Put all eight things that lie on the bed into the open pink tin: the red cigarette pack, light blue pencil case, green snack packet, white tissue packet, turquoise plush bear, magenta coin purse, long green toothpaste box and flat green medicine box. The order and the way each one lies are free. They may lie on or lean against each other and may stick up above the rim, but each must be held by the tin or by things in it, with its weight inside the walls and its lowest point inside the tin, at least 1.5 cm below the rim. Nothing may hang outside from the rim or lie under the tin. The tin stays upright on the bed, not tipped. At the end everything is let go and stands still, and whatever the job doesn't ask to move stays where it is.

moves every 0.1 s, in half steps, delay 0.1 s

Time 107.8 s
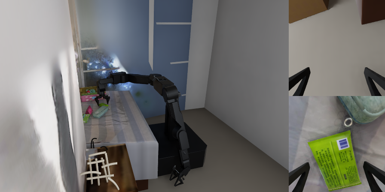C521 R390691679506599486419497442097e437621728 L557819551429558460475532591099e576715582

R500494492
R500496492500496500500
R500500492e502474476
R500502492e503468474
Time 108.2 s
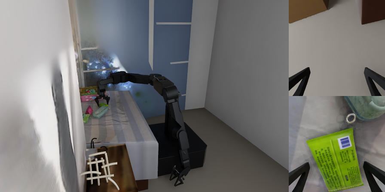C521 R390692680506599486419497442097e437620727 L557819551429558460475532591099e576715582

R503500497
R504500495
R501498496
R501496496
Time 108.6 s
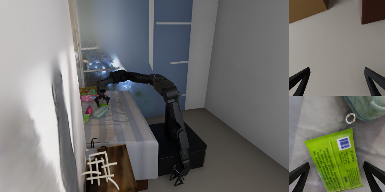C521 R390692679506599487419497441097e438616725 L557819551429558460475532591099e576715582

R501496496
R501496498
R501496498
R501496498
R501496498
R501496498
R501496498
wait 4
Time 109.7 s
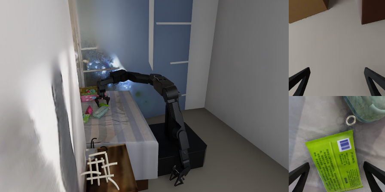C521 R390692679506599487419497441097e438616724 L557819551429558460475532591099e576715582

R501498498501500498460
R499498498500500500460
R495498496499500502460
R496498501499500502460e502490492
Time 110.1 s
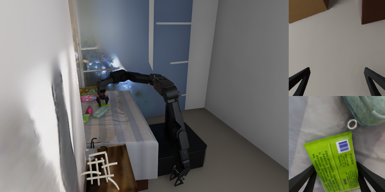C521 R391692678507599487420498440068e438615724 L557819551429558460475532591099e576715582

R495498503499502502460e502490494
R495498505502500501460
R496498499
R494498500
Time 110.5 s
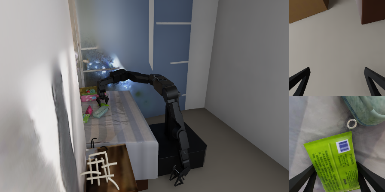C521 R391692678508599486420498440068e438614723 L557819551429558460475532591099e576715582

R494498500
R495498503
R496498501
R496498501
R493498502
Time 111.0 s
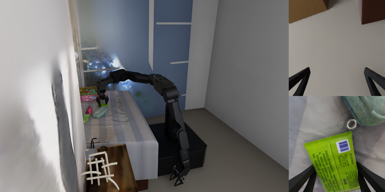C521 R391692678507599487420498440068e438614722 L557819551429558460475532591099e576715582

R493496502
R494498500
R493498502
R495498503
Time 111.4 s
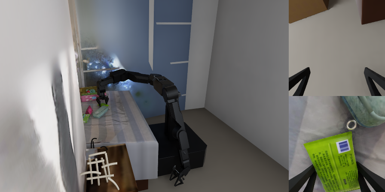C521 R391692678507599487420498440068e438614722 L557819551429558460475532591099e576715582

R493488504
R492480506
R487458509
R484442514e512452495
R478434519499512504490e514446494
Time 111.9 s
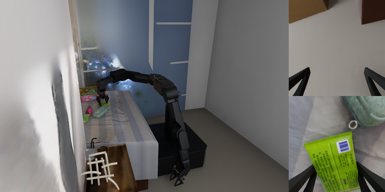C521 R391689679509599487421499439067e438612722 L557819551429558460475532591099e576715582

R478438529503522505490
R477448531499532502490
R474456543501538498490
R466458555504542501490
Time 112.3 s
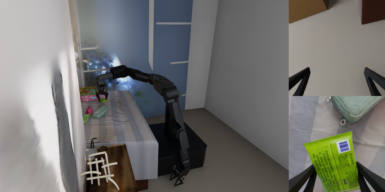C521 R391678681509598484413500451067e441603721 L557819551429558460475532591099e576715582

R463460558504544501490
R468466556506542502490e505498528
R469474554502542501490
R473484561496544499490
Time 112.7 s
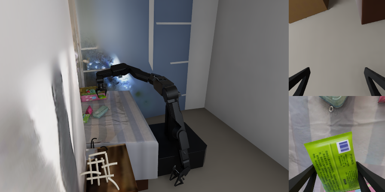C521 R387672686507599485404503473067e442599720 L557819551429558460475532591099e576715582

R475488560496544499490
R484492552495540496490
R489494547497538495490
R486490544497538497490
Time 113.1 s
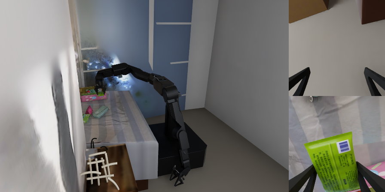C521 R382669697503598481400505507067e443601731 L557819551429558460475532591099e576715582

R485488546495538496490e514512562
R485488546494538498490e515516566
R486490536486540498490
R493506540493538496490
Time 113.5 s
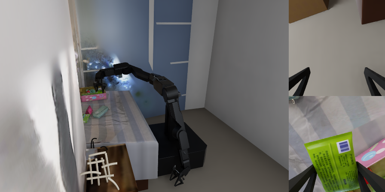C521 R378665705499598479406506534067e446601741 L557819551429558460475532591099e576715582

R491504539495536496490
R490498543495536496490e515528558
R483488547494540500490e517530565
R483492539485540502490
